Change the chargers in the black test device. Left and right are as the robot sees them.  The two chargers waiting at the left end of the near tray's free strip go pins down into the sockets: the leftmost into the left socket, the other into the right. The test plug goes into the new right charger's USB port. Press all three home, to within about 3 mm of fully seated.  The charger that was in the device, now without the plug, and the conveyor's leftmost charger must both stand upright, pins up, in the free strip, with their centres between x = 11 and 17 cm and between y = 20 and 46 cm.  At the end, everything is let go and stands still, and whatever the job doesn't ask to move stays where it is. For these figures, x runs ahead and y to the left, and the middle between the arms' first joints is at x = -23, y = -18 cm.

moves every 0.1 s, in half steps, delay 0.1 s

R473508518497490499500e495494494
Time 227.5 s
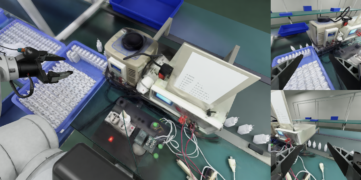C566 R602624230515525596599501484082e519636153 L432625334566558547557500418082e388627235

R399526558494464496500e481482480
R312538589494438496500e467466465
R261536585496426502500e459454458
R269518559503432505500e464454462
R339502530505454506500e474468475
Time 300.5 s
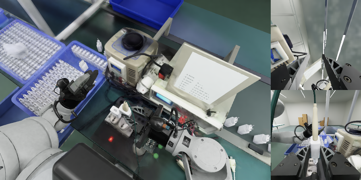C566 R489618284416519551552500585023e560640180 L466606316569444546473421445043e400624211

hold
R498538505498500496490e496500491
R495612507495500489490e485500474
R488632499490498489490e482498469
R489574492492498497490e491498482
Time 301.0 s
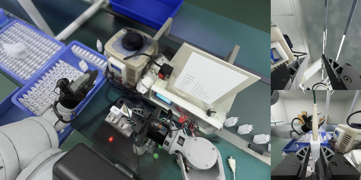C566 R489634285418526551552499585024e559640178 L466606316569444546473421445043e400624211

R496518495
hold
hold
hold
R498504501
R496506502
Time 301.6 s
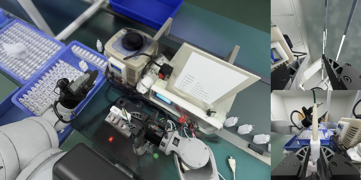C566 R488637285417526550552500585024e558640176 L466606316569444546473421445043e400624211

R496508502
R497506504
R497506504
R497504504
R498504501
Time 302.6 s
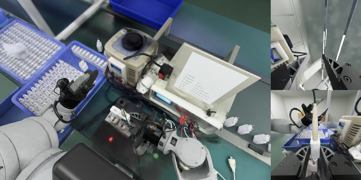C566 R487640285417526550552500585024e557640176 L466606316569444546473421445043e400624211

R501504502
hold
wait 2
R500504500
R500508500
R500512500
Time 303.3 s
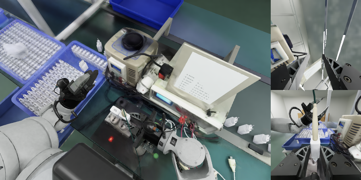C566 R487641285417526550552499585024e557640176 L466606316569444546473421445043e400624211

R500512500
R500510500
R500508500
R500510500
R500512500
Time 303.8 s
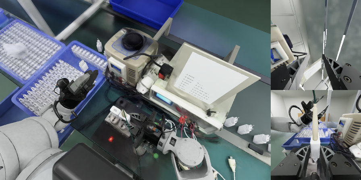C566 R487642285417525550552499586024e557640175 L466606316569444546473421445043e400624211

R500514500
R500516500
R502520499
R502522499
R502524499
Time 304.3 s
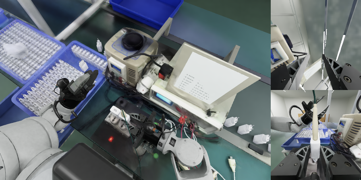C566 R487644285417525550552499586024e556640175 L466606316569444546473421445043e400624211

R502518499
R502518499
R502518499
R502518499
R502518499
R502518499
R502518499
R502518499
R502518499
R502518499
R502518499
R502518499
R502518499
R502518499
R500508500495502498528
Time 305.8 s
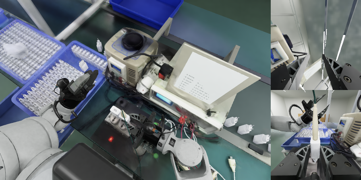C566 R487644285417524550551498586024e556640175 L466606316569444546473421445043e400624211

R500500500495502498528
R499494498497500499521
R500494500
hold
hold
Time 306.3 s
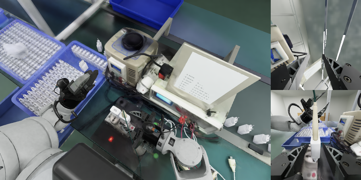C566 R487644285418526550552500585050e557639174 L466606316569444546473421445043e400624211

hold
R512494497e504496494
R539484483499502503500e511484477
R565470468e519468457
R572462460e526460452
R561462461503500496500e524460457
R540474472e515472472
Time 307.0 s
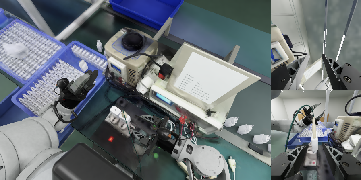C566 R501636278417525550552501585050e560634168 L466606316569444546473421445043e400624211

R516490488e505488488
R503498496
hold
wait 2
L498512505501502506500e493500508
L496544520500504522500e475500526
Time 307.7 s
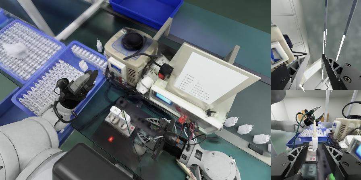C566 R503635276418526551552500585050e562631165 L466607316570445546474421445043e398624214

L489584541503506543500e456498551
L469610569506506562500e439496576
L439616599509502573500e432488598
L408602625514498578500e432480611
L382572646515494577500e438470619
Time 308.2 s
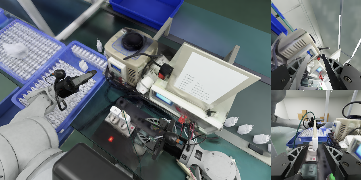C566 R503635276418526551552500585050e562631165 L454634336590489543518421441043e386621231

L367530661520488573500e447462619
L369488660520486564500e460456611
L382460642518484551500e471456596
L409450611518486536500e482462573
L447462566510492520500e491476546
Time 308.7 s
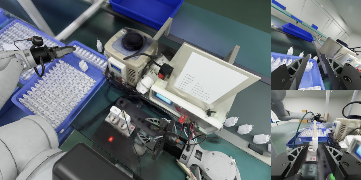C566 R503635276418526551552500585050e562631165 L423633372579527555561452437043e377613254

L480482528504498507500e497490521
L495494507
hold
hold
hold
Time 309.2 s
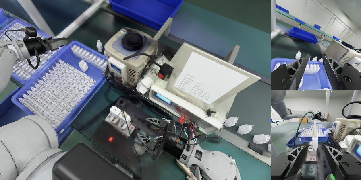C566 R503635276418526551552500585050e562631165 L421631375577529556563455437043e376611259

L504500505e502500504
L511508513497498499500e504504509
L520518523495494498500e508510516
L534526533491494495500e512516525
L548530539488494495500e515518535
L556536546488492497500e518518542
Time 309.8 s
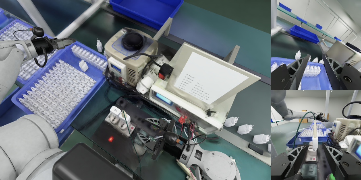C566 R503635276418526551552500585050e562631165 L427637382575531558565449443043e378614264

L567540550486492498500e522518549
L576544550484494499500e524516555
L579544548482494504500e527512560
L577544545482494509500e530506561
L576540541482496513500e531500563
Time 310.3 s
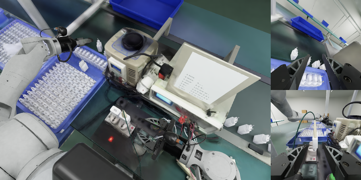C566 R503635276418526551552500585050e562631165 L444651393569543558571444458043e384617277

L567540536483496520500e532494565
L557532535485494523500e530486561
L544530530486494527500e527480560
L527524527488494530500e525474557
L507520523489494532500e523470551
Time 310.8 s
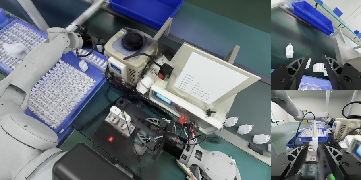C566 R503635276418526551552500585050e562631165 L456664401552567553585456471043e391614292

L491510522490494534500e520468546
L475504521492492535500e517468540
L466494521496492533500e514466533
L458492518496492533500e511468528
L452488517497492530500e510470524
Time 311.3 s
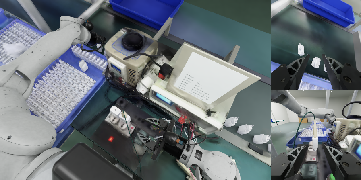C566 R503635276418526551552500585050e562631165 L448667404524583550597484481043e395606301

L456484515499492525500e506472517
L461484510499492521500e503478512
L470486508500494513500e502484508
L482492504499498507500e500490504
L490496503e501496502
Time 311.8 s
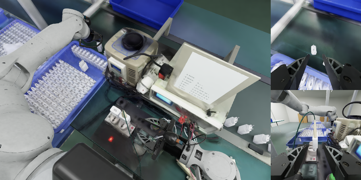C566 R503635276418526551552500585050e562631165 L440665406508587549599499486043e397602304

L496498502
hold
hold
hold
L500510504e505504502
L502534519e519512511
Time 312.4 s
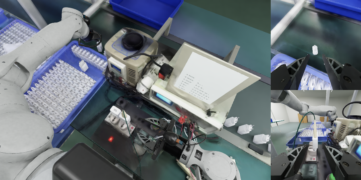C566 R503635276418526551552500585050e562631165 L439665407507587549599500486043e398602306

L507560532499502498500e536518520
L512568539499504498500e548518526
L510558535500506500500e547514524
L511536522e533508517
L506514508e514504506
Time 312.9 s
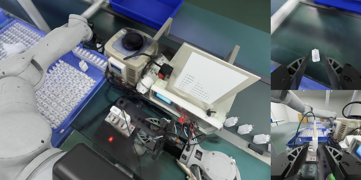C566 R503635276418526551552500585050e562631165 L440679415509587549598500483043e406605310

L504502503
L503500501
hold
L504500500
L504500500
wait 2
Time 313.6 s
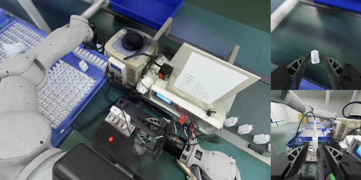C566 R503635276418526551552500585050e562631165 L440680415509587549598500483043e407605310

hold
L500500500500500500460
L500500500500500500460
L500500500500500500471
L500500500500500500486
L500500500500500500486
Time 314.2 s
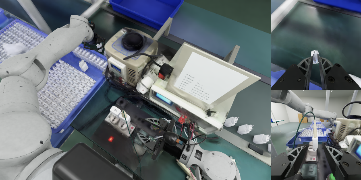C566 R503635276418526551552500585050e562631165 L440679415509587549598500483014e407605310

L500500500500500500486
L500488500
L500476500
L499466503
L497466504
L497466504e488474503
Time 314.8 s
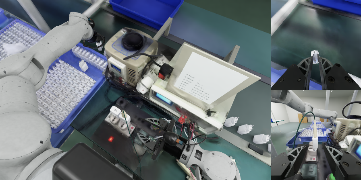C566 R503635276418526551552500585050e562631165 L441675415509587549598499482014e406604310

L496468502e488472503
L494470505
L497472504
L498472501
L496466502
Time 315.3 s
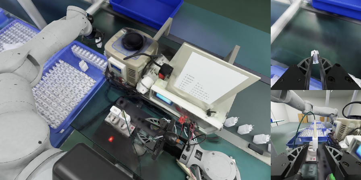C566 R503635276418526551552500585050e562631165 L441668415509587549598499482014e405599311

L496466502
L496466502
L496468502e492474502
L496472502e492472502
L494468505
